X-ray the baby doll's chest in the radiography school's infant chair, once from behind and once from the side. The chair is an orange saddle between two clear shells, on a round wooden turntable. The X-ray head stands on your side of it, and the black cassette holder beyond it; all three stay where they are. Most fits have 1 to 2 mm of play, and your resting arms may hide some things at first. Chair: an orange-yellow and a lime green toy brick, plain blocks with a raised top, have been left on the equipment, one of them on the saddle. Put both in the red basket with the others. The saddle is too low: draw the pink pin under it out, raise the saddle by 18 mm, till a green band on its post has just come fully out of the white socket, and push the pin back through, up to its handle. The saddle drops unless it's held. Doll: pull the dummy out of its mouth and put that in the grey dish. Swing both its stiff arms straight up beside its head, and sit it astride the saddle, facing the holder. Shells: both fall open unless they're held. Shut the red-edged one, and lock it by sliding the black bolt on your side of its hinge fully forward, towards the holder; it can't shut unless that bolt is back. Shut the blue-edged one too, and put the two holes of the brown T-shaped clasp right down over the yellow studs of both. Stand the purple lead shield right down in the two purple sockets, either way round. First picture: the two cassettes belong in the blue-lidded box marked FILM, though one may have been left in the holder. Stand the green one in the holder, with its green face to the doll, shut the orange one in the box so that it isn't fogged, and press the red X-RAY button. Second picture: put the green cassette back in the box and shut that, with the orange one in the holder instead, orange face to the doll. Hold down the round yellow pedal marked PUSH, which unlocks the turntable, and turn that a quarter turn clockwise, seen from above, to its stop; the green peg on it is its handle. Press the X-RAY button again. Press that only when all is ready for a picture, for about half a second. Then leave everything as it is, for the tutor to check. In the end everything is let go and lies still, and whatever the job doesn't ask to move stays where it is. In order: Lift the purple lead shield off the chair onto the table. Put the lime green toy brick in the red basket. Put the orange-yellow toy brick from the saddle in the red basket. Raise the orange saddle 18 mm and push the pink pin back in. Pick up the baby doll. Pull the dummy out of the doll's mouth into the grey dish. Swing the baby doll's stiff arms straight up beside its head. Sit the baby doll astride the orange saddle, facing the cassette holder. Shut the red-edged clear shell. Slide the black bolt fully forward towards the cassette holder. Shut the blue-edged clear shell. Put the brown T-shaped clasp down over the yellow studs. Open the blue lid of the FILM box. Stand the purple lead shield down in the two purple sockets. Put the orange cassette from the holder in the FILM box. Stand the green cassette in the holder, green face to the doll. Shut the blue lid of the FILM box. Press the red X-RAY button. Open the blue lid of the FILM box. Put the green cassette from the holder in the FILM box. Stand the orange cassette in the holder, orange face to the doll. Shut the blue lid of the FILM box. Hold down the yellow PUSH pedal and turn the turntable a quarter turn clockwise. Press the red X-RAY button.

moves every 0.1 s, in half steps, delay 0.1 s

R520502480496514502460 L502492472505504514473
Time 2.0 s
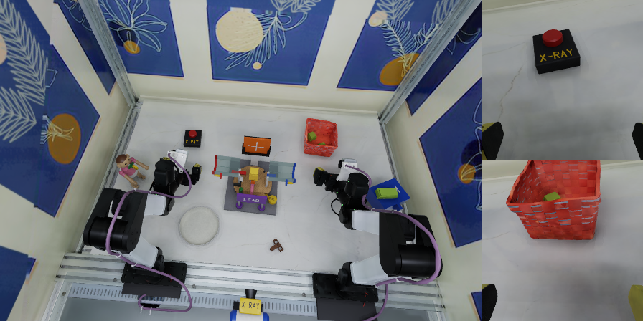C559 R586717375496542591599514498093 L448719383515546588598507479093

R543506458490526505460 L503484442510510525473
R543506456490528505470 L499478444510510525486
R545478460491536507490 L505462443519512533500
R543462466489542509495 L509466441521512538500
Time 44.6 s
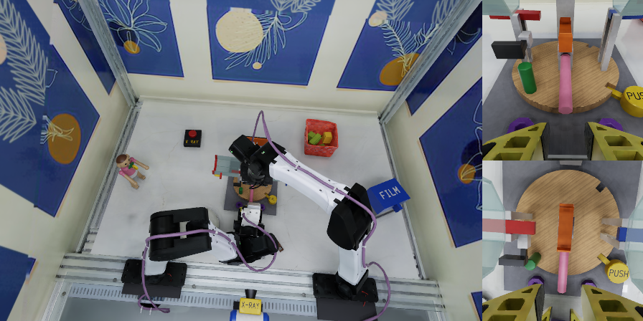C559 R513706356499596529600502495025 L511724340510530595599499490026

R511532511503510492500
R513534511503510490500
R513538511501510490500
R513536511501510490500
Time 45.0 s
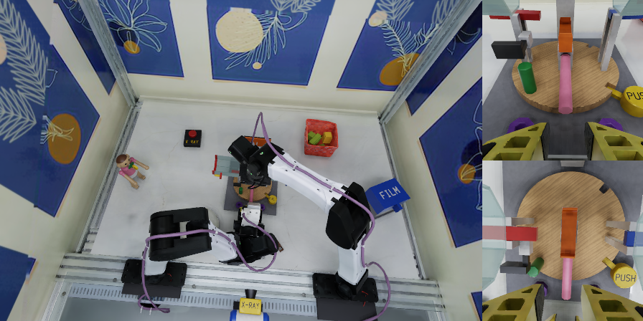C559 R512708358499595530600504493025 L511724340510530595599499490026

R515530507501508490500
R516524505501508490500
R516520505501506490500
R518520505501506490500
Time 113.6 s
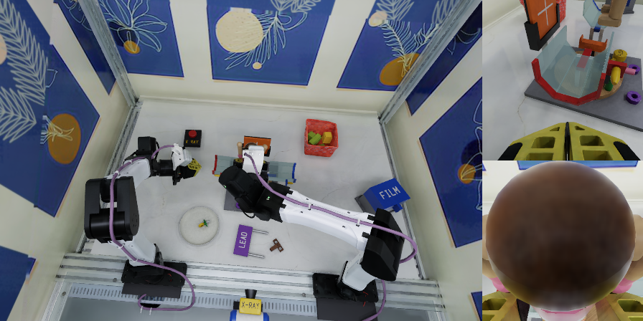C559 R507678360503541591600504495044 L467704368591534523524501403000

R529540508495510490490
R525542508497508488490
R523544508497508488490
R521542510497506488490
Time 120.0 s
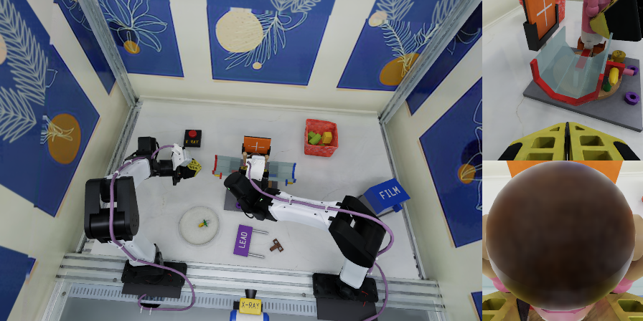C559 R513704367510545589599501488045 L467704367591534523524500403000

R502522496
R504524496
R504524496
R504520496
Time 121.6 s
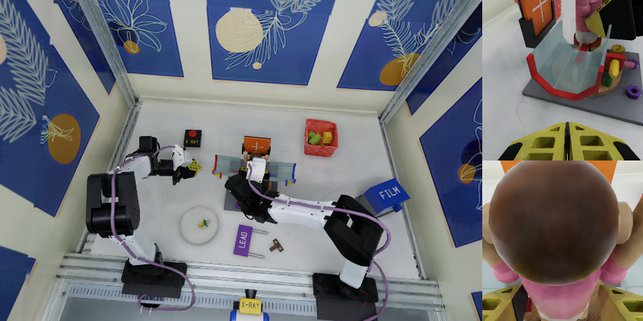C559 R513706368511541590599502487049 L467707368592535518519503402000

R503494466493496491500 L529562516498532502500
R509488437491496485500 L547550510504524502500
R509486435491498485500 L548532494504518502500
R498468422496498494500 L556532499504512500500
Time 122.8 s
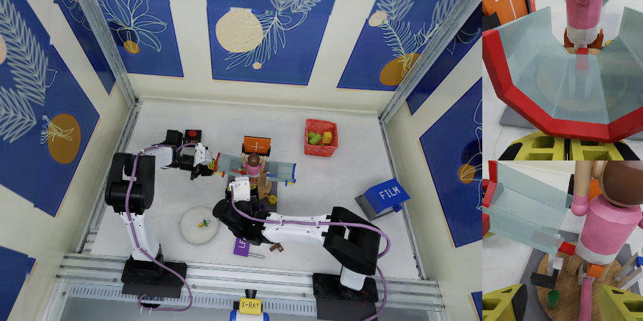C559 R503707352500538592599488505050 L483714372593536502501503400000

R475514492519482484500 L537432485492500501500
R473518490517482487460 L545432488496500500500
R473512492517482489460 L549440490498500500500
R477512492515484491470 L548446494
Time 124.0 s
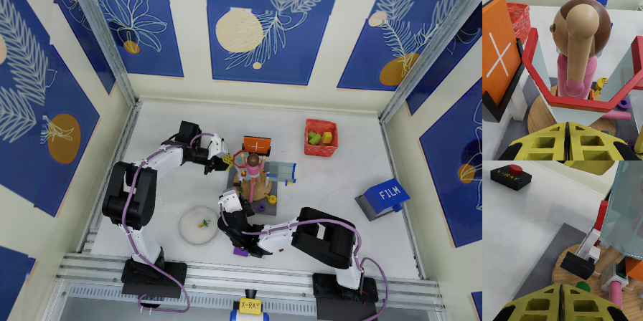C559 R496718351488526596592467521000 L497700370593537500501497400000

R501506514502496500500 L526470496506500500500
R499506516 L526470496506500498500
R499504512 L522472496506500498500
R499500508 L518472499508500497500
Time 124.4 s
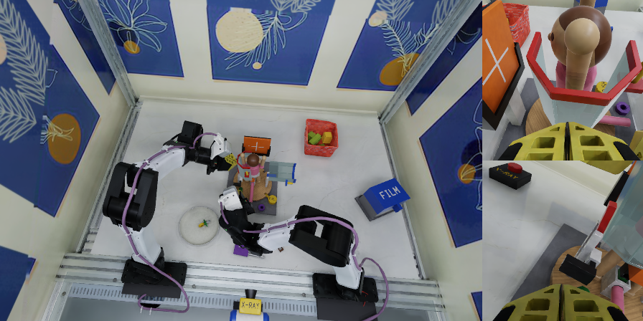C559 R496720353488526596591465521000 L499700370593537500501496400000

R497494506500496504500 L516474499508500499500
R496494504500496506500 L514474499508500499500
R496494504500496504500 L514476497508500499500
R498494504 L514476499508500499500
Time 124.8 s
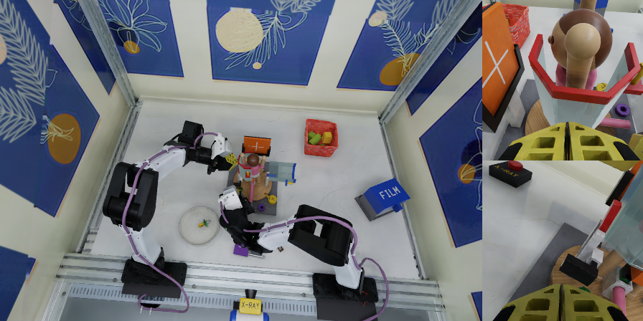C559 R496720354487527596591465522000 L500699370593537500501496400000

R500496504 L512476499508500499500
R500496502 L508484499
L502494502
hold
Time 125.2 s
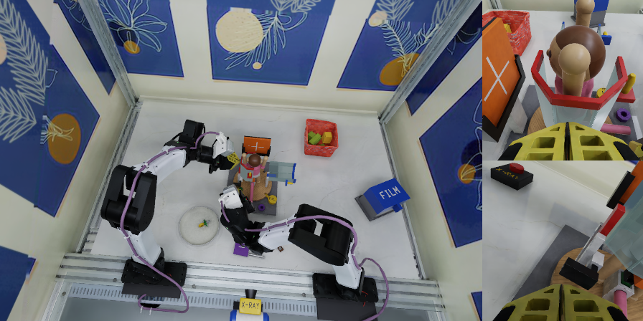C559 R496720354486526595591466523000 L501696369593537501502499400000

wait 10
R502498506
R503498512
R503498512
R501498514
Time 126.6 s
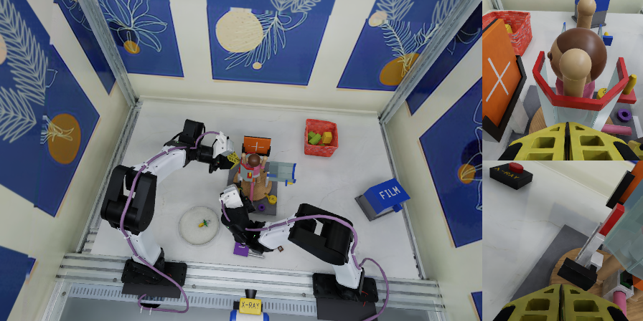C559 R497720355486526595591466523000 L501696370593537501502500400000

R497498514502500504500
R495498512
R495500514
R495504516
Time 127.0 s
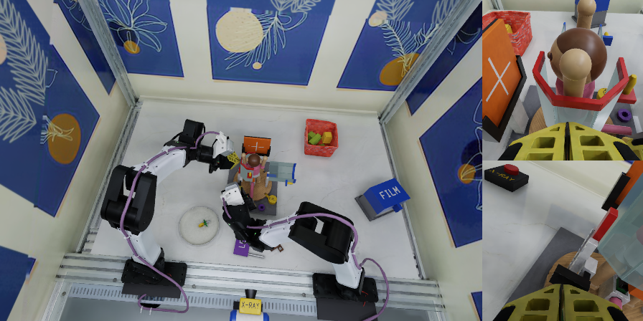C559 R497719357486526596592466522000 L501696370593537501502500400000

R495504516
R496506520
R496506520
R495506518
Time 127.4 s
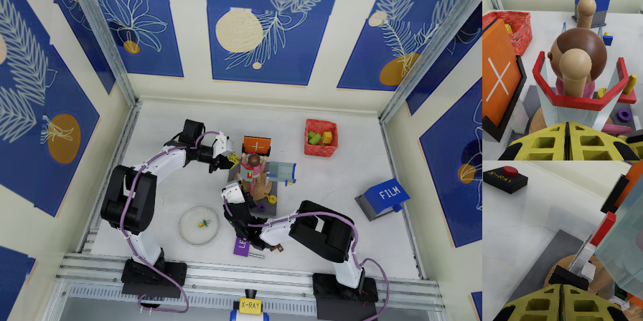C559 R498719359486526596592467522000 L501696370593537501502500400000

R494508521
R494508523
R492508521
R491508517
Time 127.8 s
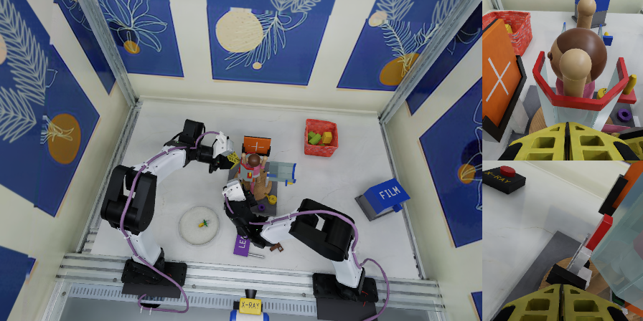C559 R498719360486526596592467523000 L501696370593537502502500400000

R491508517
R491506517
R493506517
R493506517
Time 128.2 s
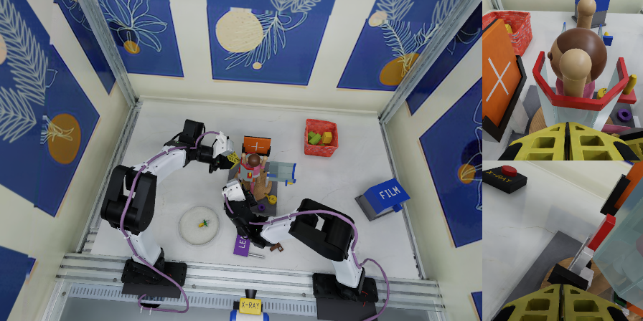C559 R498719360485526595591466523000 L501696370593537502502500400000

R500500500500500500500
R500500500
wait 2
R500504472
R499508442
R501510416
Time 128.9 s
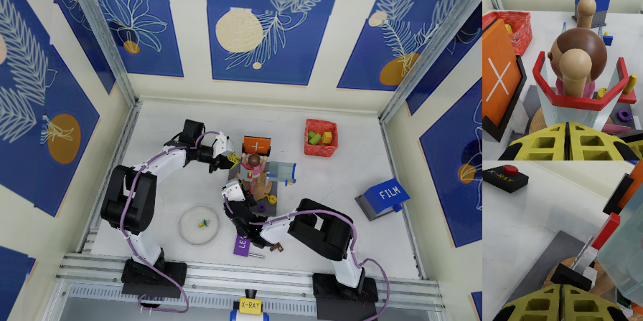C559 R498720359485526595591466524000 L501696370593537502502500400000

R501506418
R521504420492498499500 L475494492
R546500428484496495500 L451490486
R562498425477492494500 L426484478
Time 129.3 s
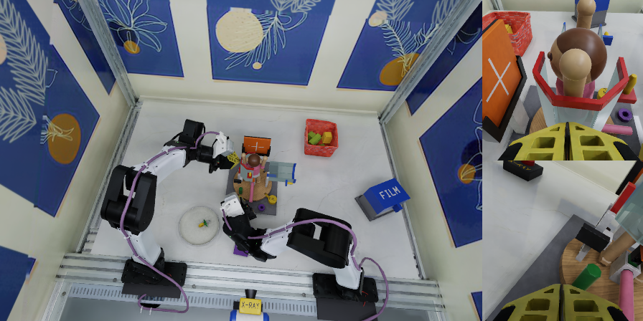C559 R497723349482527594590465527000 L501696370593537502502500400000

R564498424473484494500 L437494461489498509500
R568506424467476491500 L454506450482498520500
R559512435469476491500 L477514446478500522500
R556512447469474492500 L488530433476496530500
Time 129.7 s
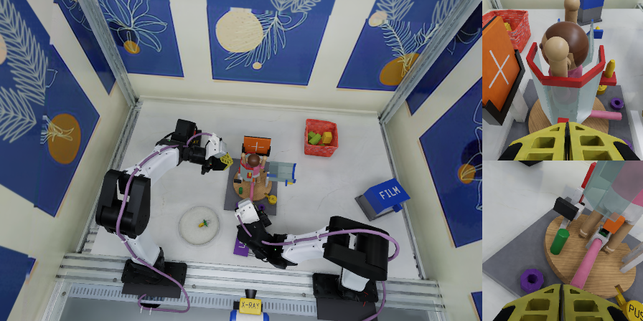C559 R507720339477537590588468535000 L495695367592539501501502400000

R557514459469474494500 L497540420475492536500
R563516463471472494500 L497544414475490538500
R562514475476474498500 L497554410471484542500
R556516479478470498500 L495566414472478544500
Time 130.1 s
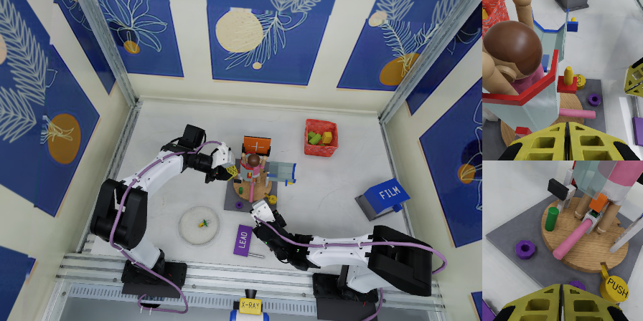C559 R518717334466547581584476549000 L500696356587550497497498400000

R551520482482472497500 L495568418472476544500
R543518484484470499500 L498562426478470544526
R537516487486466503500 L503556438483466542526
R533514489486468503500 L504554446489464539517
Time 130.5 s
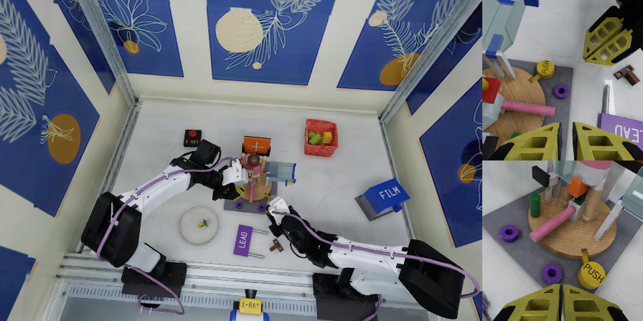C559 R526716335459550576581482556000 L504702343578562494500490401008

R527512490488468505500 L506552453493460535500
R519510488491466507500 L507552457499456532500
R517512489491466507500 L509550461500456528500
R515508491493468509500 L509548463504454524500
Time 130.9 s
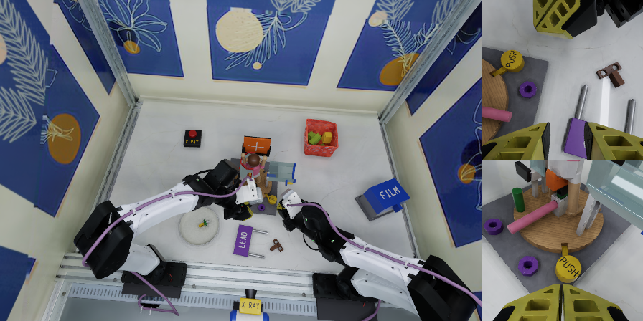C559 R536716339451551570577488563000 L512708328567574498510488401025

R514502495495468510500 L512546471507450517500
R514498499499470512500 L511546469511450515500
R501498492499474510500 L500534494511454509500
R506496503501472512500 L500534500512452503500
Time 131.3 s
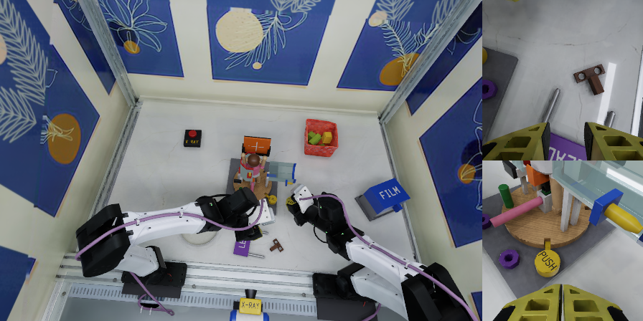C559 R543716343445550567574493567000 L519713315562579505520491402025

R518490519503472516500 L504540498516450501500
R518486521503478514500 L496538502514458501500
R511472531511474517500 L497536508512462501500
R506462546518468521500 L492540523512462501500
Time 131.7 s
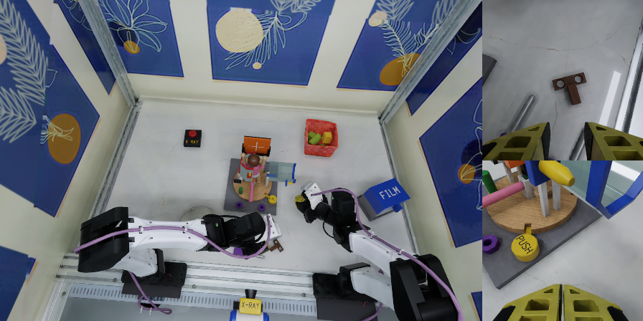C559 R550720346440551562572499570000 L523715307563576515530495405025

R523466562520472522500 L492546519512462503500
R514466549520474518500 L487546513510468503500
R482474550523472516500 L487544515510468501500
R458488556525472516500 L487546515510468499500
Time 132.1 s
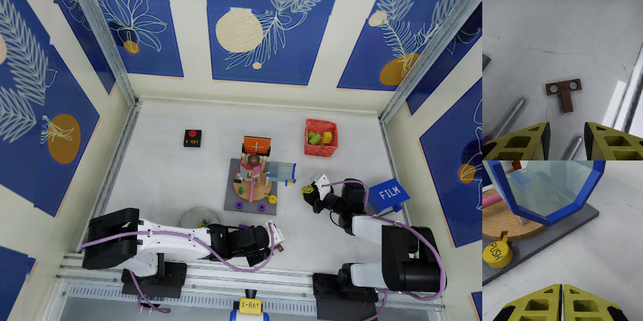C559 R557720354435545561569503572000 L525718304563575522537496407025

R458498552521476512500 L487544515510470499500
R437492537517482511500 L485544517508472499500
R412478525513486509500 L486542519510470499500
R423478516509488507500 L482536526510474501500
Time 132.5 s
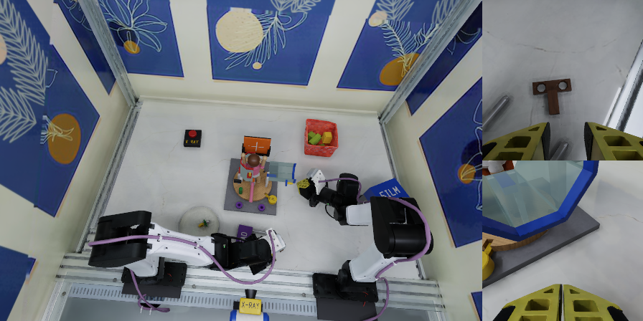C559 R552723362427538557562501578000 L528722300564572527543496410025

R452466508496496504500 L480536526510474503500
R480450500486502501500 L479532532510474503500
R478426502488504501500 L478532530510476503500
R468412503494502500500 L475532532508478505500
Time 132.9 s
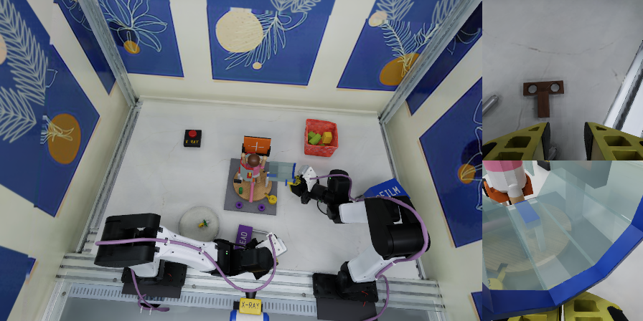C559 R545718363425537555560501580000 L529723298565570530546495411025

R464426503 L473528536508480505500
R454432508498500502500 L471528537509482507500
R453436512500502502500 L469530537509482509500
R449434512502504502500 L469532535509484511500
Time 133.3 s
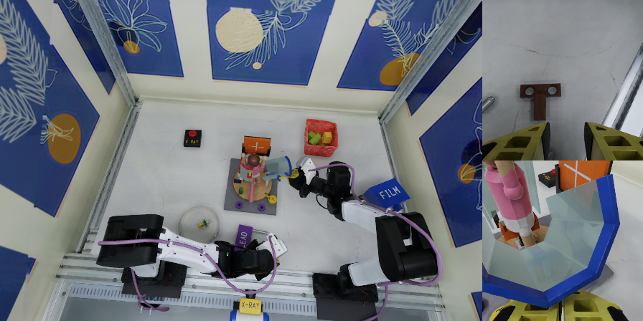C559 R541708364426537556560500580000 L530723298566569531548494412025

R461442511 L467532535509484511500
R461450509504502504500 L470526531509486509500
R460456507502500506500 L480514524506490505500
R456458504502498506500 L491504517504494502500
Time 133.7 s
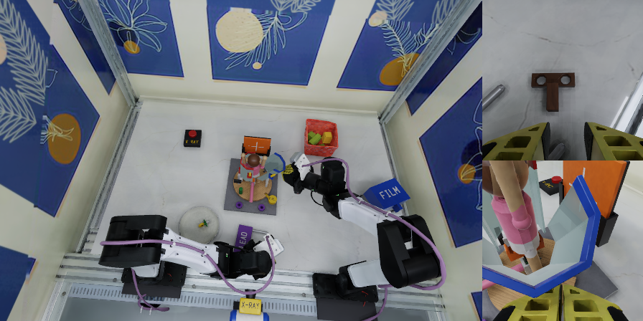C559 R536704365427537557561500579000 L527727300562570535551498414025

R458460501502498506500 L497500510
R462464501502498506500 L499500508
R464466501502496506500 L498500504
R466466501502496506500
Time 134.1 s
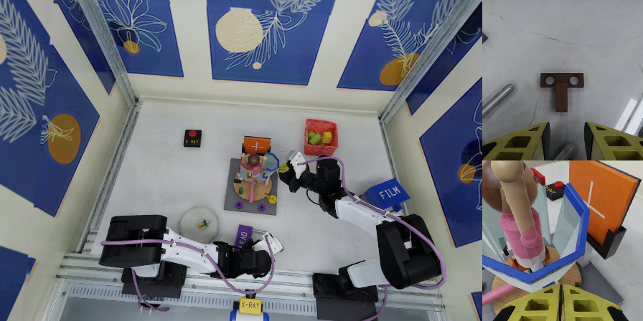C559 R532701365426537557561500579000 L526727302561570538553500415025

R464466501502496504500
R464470501
R470476500
R476480498
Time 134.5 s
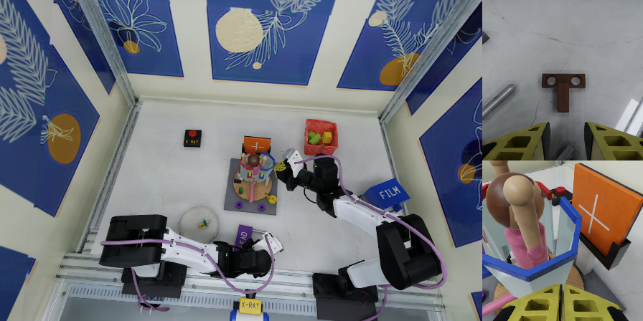C559 R529699366426536557561499579000 L526727302561570538553500415025

R480484498
R480486498
R480484498
R482484497
R484486497
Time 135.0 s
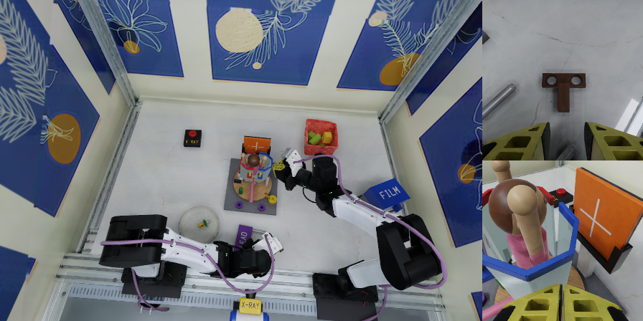C559 R528698366426535557561499580000 L526727302561570538553500415025

R490492497
R496498496
hold
hold
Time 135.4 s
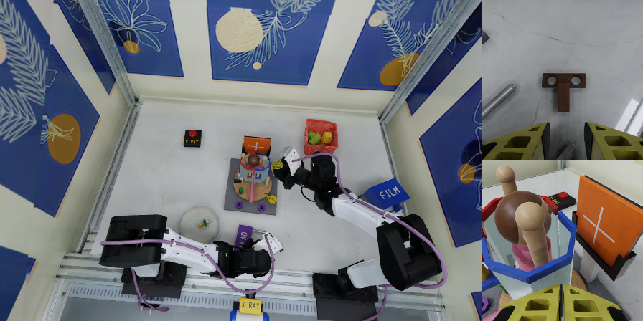C559 R527697366425535557560500580000 L526727302561570538553500415025

L511510509
L519518516502498500500
L526524518
L527512510
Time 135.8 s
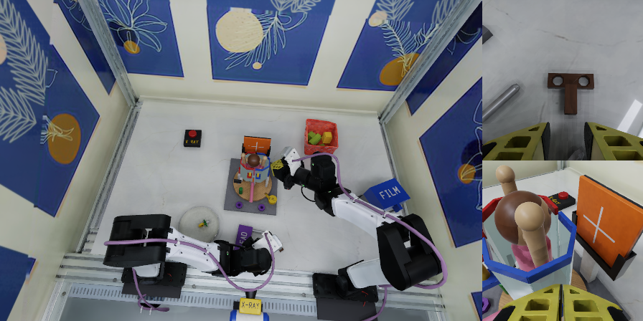C559 R527697366425535557560500580000 L526729304559570539555500416025

L533498507502504494500
L537492507501504492500
L537496505502504494500
L539496505502504494500
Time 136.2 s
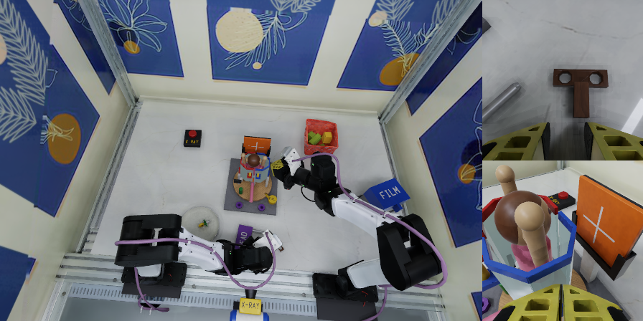C559 R527697366425535557560500580000 L526733306557572540556502417025

L540494503500504494500
L539496505500504494500
L532498503500506496500
L526498500500506498500
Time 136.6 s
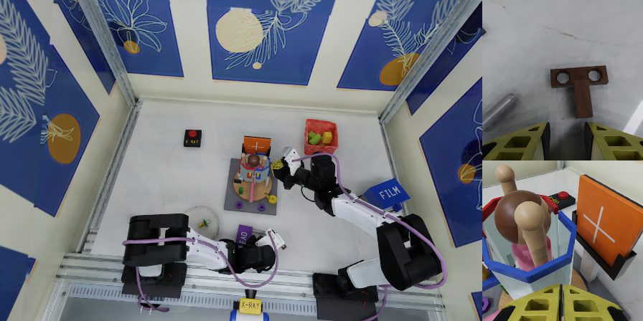C559 R527697366425535557560500580000 L529735307557571541556502417025

L520498496
L518498495
L518498495
L518498495
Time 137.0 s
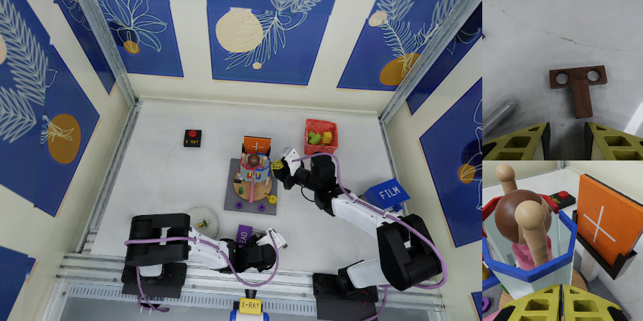C559 R527697366425535556560500580000 L529735308558570541556502417025

L514498495
L508498497
L504498498
hold
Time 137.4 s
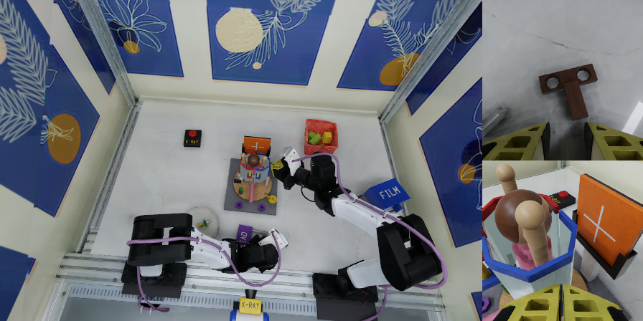C559 R527697366425535556560500580000 L532735307559571539554501416025

hold
hold
hold
L498500500500498500475
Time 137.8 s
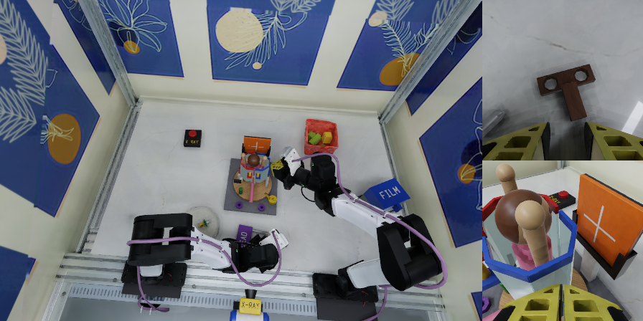C559 R527697366425535556560500580000 L532734307559571539554501416025

L500500500500498500475
L500500502500498498491
hold
hold
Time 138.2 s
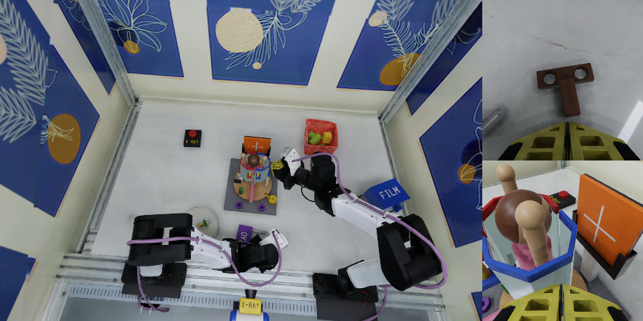C559 R527697366425535556560500580000 L532734307559571539554501416000

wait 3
L484466501
L468432501
L460404523502484498500
L456392546500470498500
L449410566500456502500
L444422575500448506500
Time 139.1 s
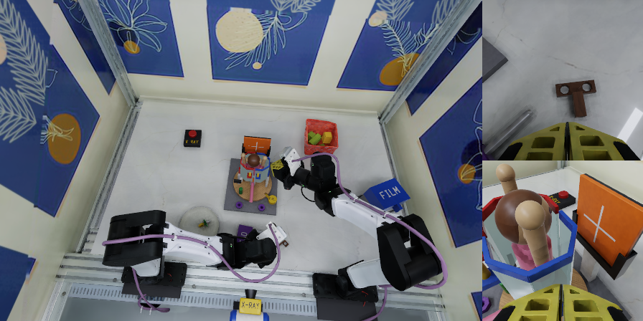C559 R527697366425535556560500580000 L529721310559569543560499420000

L436426574500446506500
L434422574500444506500
L434416576500442504500
L432414574500442502500
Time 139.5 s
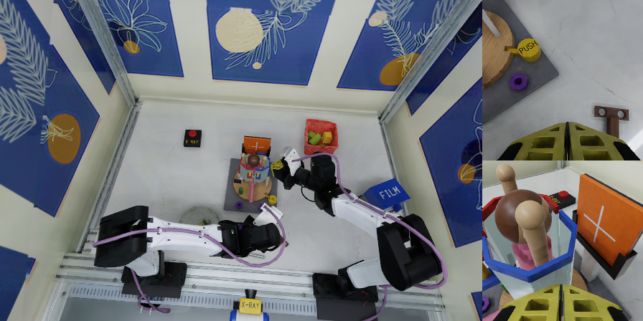C559 R527697366425535556560500580000 L524711321545570555578499437000

L428416572500442502500
L424418571502442504500
L430414570502442504500
L434414570502442506500
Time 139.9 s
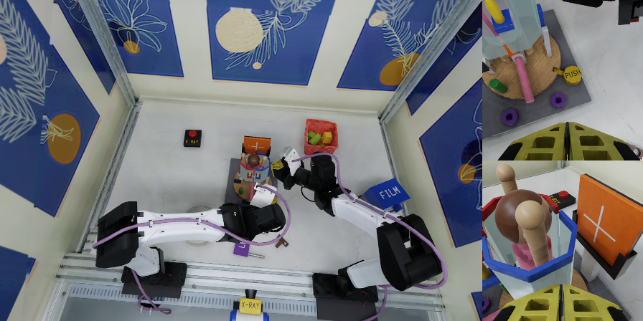C559 R527697366425535556560500580000 L519698333530570565592497461000

L445438567501450510500
L453470558499460514500
L455490544497470516500
L460494529499478514500
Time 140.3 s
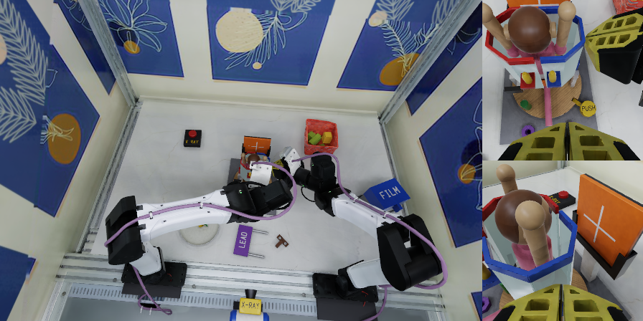C559 R527697366425535556560500580000 L516687344516570570598494483000

L470496525501486512500
L474500522503492510500
L478504524503494510500
L482504522503496508500
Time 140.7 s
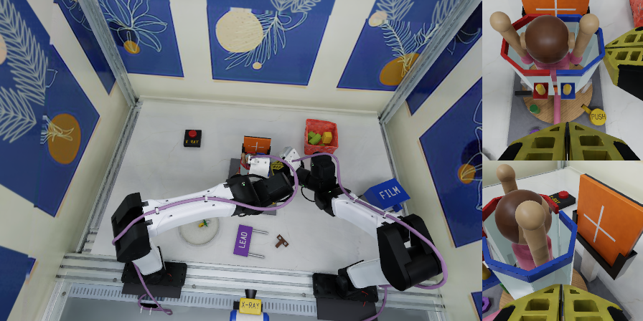C559 R527697366425535556560500580000 L514688348510571570599496489000

L488506519503498508500
L492506519503500508500
L494508521502500506500
L495506516502500506500
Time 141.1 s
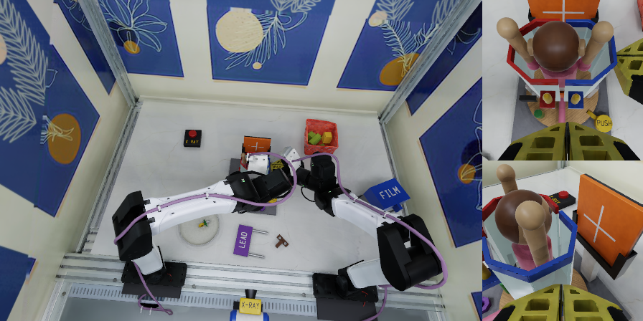C559 R527697366425535556560500580000 L513689350508571570600497491000

L495504510502502506500
L496502504502502506500
L494500502502502506500
L494502500
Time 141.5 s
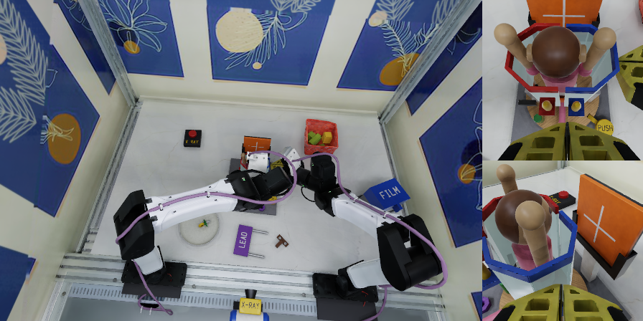C559 R527697366425535556560500580000 L513689352508570571600497491000

L492502501502502506500
L492502501
L494502500
L492502501
